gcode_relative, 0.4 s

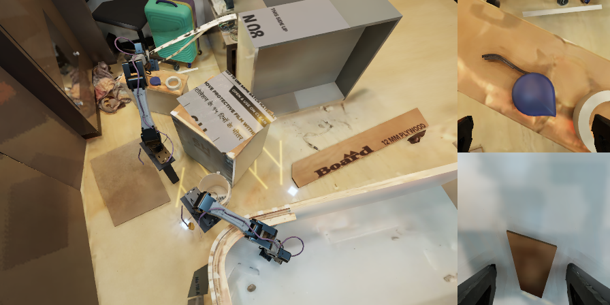R 169 -571 13, -2 2 -100, -95 -31 1, 51. L 269 745 423, 25 49 -83, 89 -45 0, 89. Camera -63 -488 1559, 28 34 -90, 77 -63 0

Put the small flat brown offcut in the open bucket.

T1 G91 G1 X-0.2 Y0.3 Z0.0 A0.1 B0.1 C0.0 S46.0
T2 G91 G1 X0.0 Y0.0 Z0.0 A0.0 B0.0 C0.0 S89.6
